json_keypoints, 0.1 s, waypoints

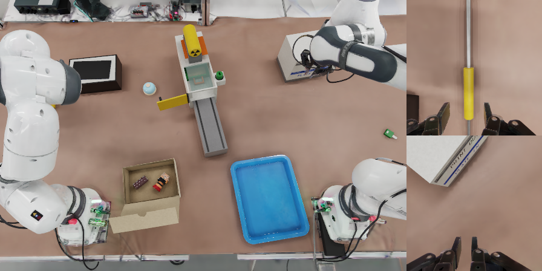R 468 -392 254, 0 0 -100, -61 -79 0, 15. L 509 773 75, 2 -2 -100, -21 98 -2, 46. Camera -86 18 1053, 35 1 -94, -1 -100 -1
{"right": {"points": [467.6, -392.5, 374.2, 478.5, -378.3, 254.3, 457.0, -406.0, 254.2]}, "left": {"points": [505.7, 775.2, 195.2, 501.9, 805.0, 74.5, 515.4, 740.6, 76.1]}}

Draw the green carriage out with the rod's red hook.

{"right": {"points": [467.0, -392.1, 374.2, 477.9, -378.6, 254.2, 456.6, -405.9, 254.2]}, "left": {"points": [505.4, 771.2, 192.9, 498.8, 804.5, 73.2, 512.2, 740.2, 72.6]}}
